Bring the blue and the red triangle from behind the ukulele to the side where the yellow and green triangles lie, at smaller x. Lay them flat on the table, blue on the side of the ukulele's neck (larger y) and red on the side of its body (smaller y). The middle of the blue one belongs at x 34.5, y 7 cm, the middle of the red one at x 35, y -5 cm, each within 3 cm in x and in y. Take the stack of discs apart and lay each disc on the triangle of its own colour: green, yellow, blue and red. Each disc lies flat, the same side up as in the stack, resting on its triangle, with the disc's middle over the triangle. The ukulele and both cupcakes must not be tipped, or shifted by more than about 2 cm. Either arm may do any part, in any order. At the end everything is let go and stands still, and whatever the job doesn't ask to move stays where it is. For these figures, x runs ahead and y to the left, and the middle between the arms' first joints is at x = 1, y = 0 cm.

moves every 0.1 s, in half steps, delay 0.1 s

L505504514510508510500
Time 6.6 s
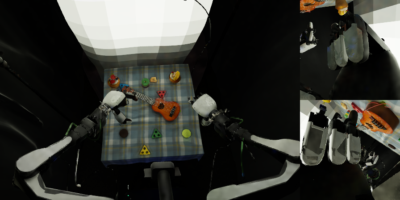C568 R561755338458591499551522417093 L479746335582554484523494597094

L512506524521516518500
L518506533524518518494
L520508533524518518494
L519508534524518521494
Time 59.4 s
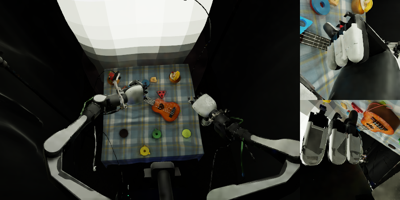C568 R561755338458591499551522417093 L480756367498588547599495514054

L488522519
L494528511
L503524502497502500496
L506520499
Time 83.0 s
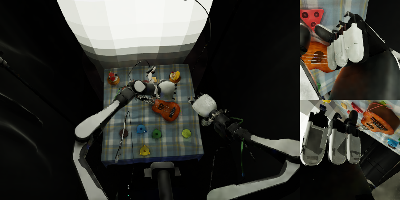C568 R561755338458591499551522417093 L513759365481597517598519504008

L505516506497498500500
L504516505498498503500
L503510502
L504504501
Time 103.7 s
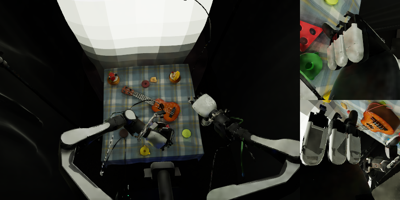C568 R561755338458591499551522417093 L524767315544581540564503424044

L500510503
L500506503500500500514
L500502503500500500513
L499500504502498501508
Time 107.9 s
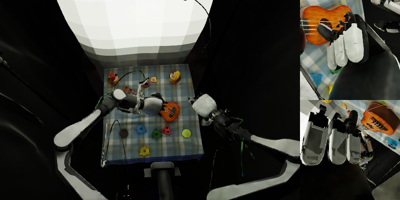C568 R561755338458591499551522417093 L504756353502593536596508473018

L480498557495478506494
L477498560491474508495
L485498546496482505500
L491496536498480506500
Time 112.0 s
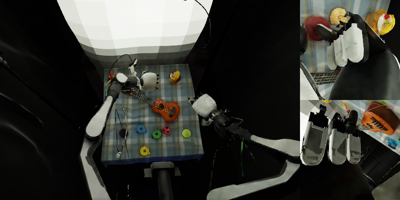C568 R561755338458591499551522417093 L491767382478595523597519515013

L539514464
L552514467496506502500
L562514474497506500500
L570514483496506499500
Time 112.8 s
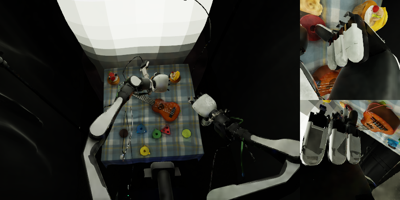C568 R561755338458591499551522417093 L508767381478595522597519515012

L530512490
L514508488
L507498488
L506488489
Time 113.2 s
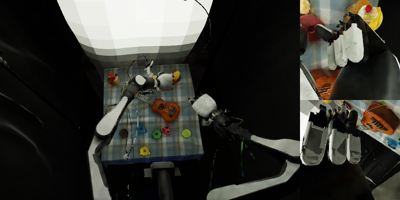C568 R561755338458591499551522417093 L511767381477595522597520514012

L510484490514502495520
L510482493530502490520
L505490486536502489536
L495502484534500491531
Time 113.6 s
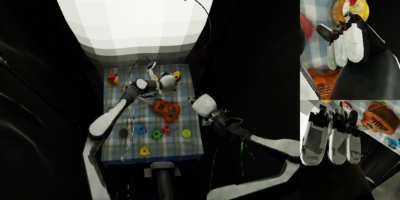C568 R561755338458591499551522417093 L516763380484591539598511514027

L496512482530498493533
L500518483530498493524
L500518483518500496517
L498520483502500501511
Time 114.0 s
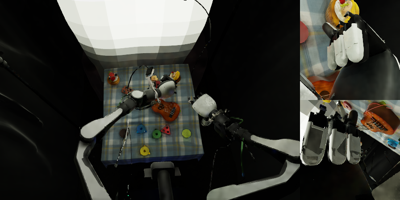C568 R561755338458591499551522417093 L516763379489582557599502516051

L498510493499500502507
L498502499500500500506
L498502499500500500505
L500502500500502500505
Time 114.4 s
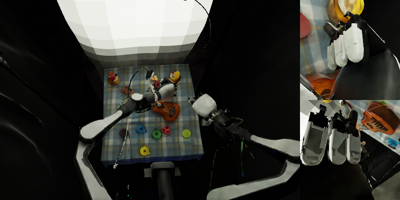C568 R561755338458591499551522417093 L516765378488582557599502517056

hold
hold
hold
hold
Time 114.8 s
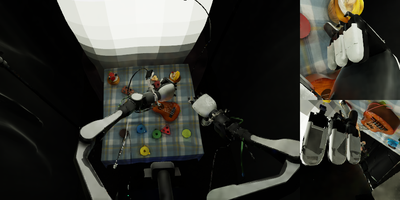C568 R561755338458591499551522417093 L516765378489582557599502516056

hold
L494502501502498501500
L489502504
L486504505
L484506505502498501500
L482504507
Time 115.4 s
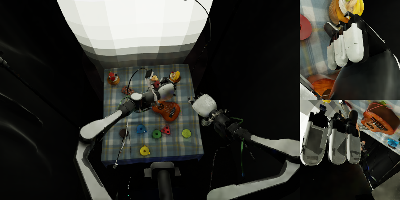C568 R561755338458591499551522417093 L515765378488581558599502517056

L488504503
L494502501
hold
hold
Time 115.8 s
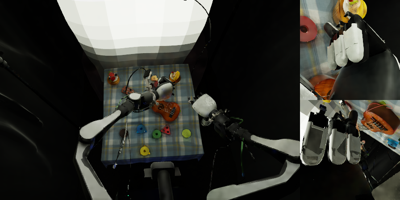C568 R561755338458591499551522417093 L513765379487581558598503518056

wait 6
L498508503
L497514508
L495518506500498500496
L499516504
L506514499
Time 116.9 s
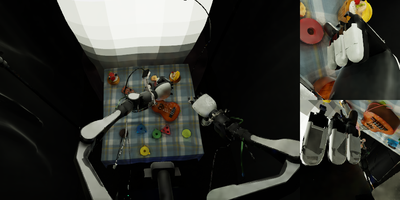C568 R561755338458591499551522417093 L511768380486580558598503519056

L506514499
L506510499500502500495
L504508498500500500495
L504506495498500499495
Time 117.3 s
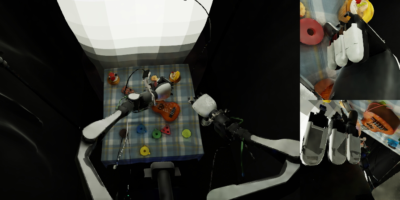C568 R561755338458591499551522417093 L512768381487580559598502518055

L504508495497500500495
L504506495497500500495
L505506496498502499495
L505506496498502499495
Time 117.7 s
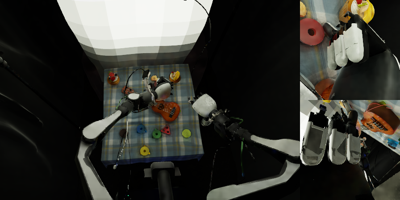C568 R561755338458591499551522417093 L511768381487580559598502518049

L504506495499500502495
L504506495499500502495
L502506497500500500495
L505504496498500499495
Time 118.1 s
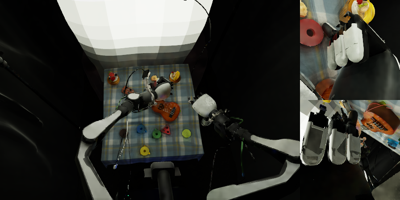C568 R561755338458591499551522417093 L511769381487580559598502518044

L505504496497500500495
L505504496497500500495
L506504495500502500495
L506504495500502500495
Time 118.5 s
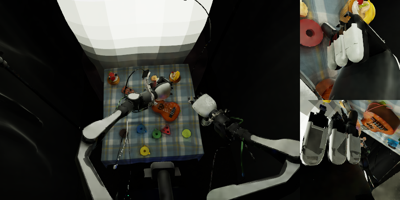C568 R561755338458591499551522417093 L511769381487580558598502519042

L505504496498500499495
L505494494498500499508
L506482492
L507462488
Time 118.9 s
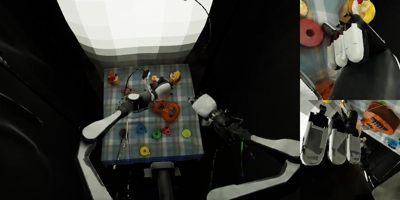C568 R561755338458591499551522417093 L511769380487581558598503519042

L507446488
L504454495
L499476502
L496492502
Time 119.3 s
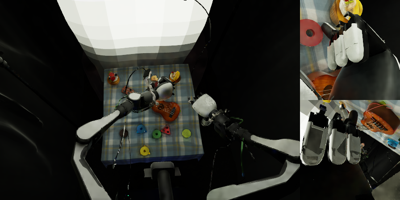C568 R561755338458591499551522417093 L513761378488581558598502518042

hold
hold
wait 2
L502494487500506500500
L504490475500510500500
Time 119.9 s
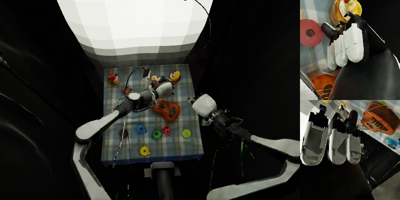C568 R561755338458591499551522417093 L512761377488581558598503517042

L502488474500510500500
L500490477500510500500
L499490482500508500500
L499492484500506500500
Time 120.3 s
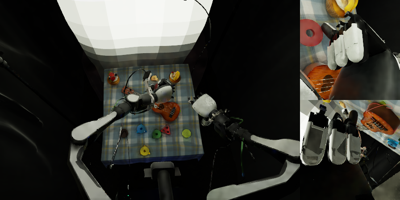C568 R561755338458591499551522417093 L513760373491581558599503511042

L501492486500506500500
L502492484501506498500
L501492486501506498500
L500494490
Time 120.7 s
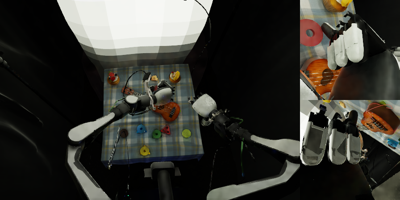C568 R561755338458591499551522417093 L513759370494580559600503507042

L501496496
hold
hold
hold
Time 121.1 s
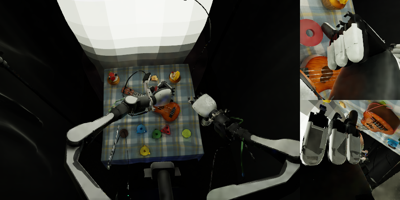C568 R561755338458591499551522417093 L513758369494580559600503506042

hold
L503496480500506500500
L504492461500510500500
L507492440498514499500
L509492432500514500500
L506496432500520500500
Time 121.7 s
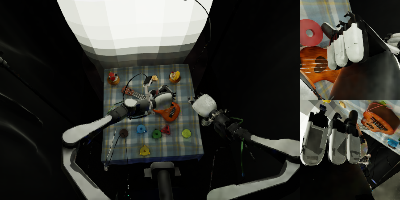C568 R561755338458591499551522417093 L515756360499580560600502498042

L506500435497530500500
L504500435499532502500
L503500432500532500500
L507502430498534499500
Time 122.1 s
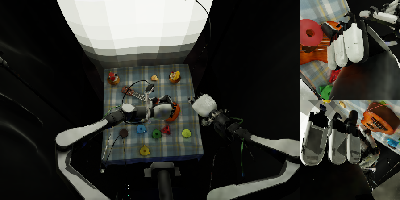C568 R561755338458591499551522417093 L517756348511580559597503478042

L508504433497534500500
L509504434499530502500
L515502434498526499500
L511502456498516499500
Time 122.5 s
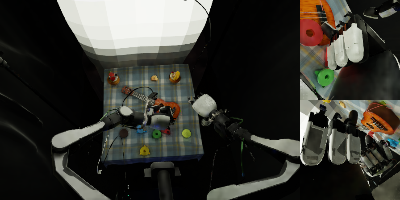C568 R561755338458591499551522417093 L520756335523580555591503458042

L512504461498510499500
L513504462500508500500
L513504460499508502500
L512502467500506500500
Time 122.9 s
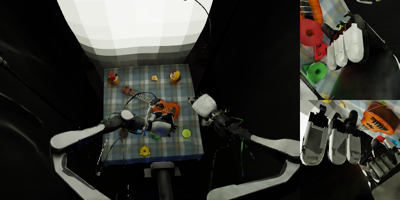C568 R561755338458591499551522417093 L522757328527580553587503451042

L509502474500506500500
L506506479
L506504482500504500500
L508504483
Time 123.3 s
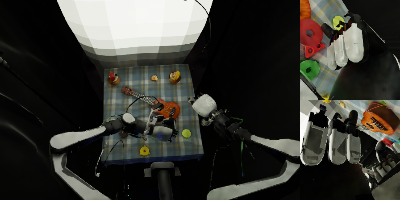C568 R561755338458591499551522417093 L524757323529580552586503449042

L506504485500504500500
L506504485499504502500
L506504485497504500500
L506500489
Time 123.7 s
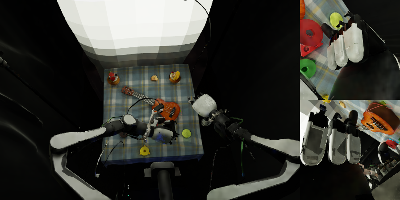C568 R561755338458591499551522417093 L525757321529581552585503447042

L504500495
hold
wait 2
L497514488
L493524480
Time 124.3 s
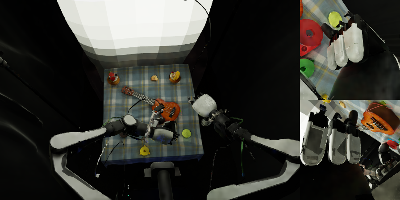C568 R561755338458591499551522417093 L525758320530580552585503447042

L492524481
L492522487
L493522492
L493524492
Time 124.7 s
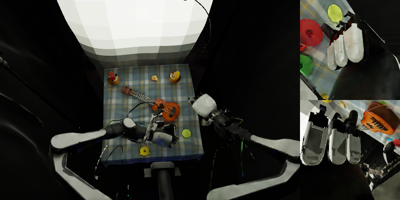C568 R561755338458591499551522417093 L524762317530580551584503446042

L495518494
L498514499
L499516502
L498516503
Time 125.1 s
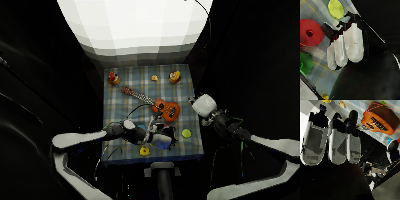C568 R561755338458591499551522417093 L524764316531581551584502446042

L497514500
L499512502
L499508502502500501515
L498506503502500501515
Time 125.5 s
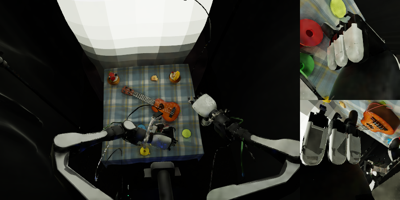C568 R561755338458591499551522417093 L524766316530581551584502446042

L498504503500500500510
L498502503500500500508
L498502503500500500506
L497502500500500500505
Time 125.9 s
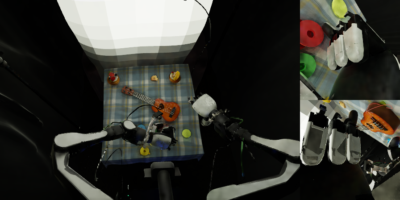C568 R561755338458591499551522417093 L524766316530581551584503446047

L497502500500498500505
L499502502500498500505
L499500502500500500507
L499496502502500501507
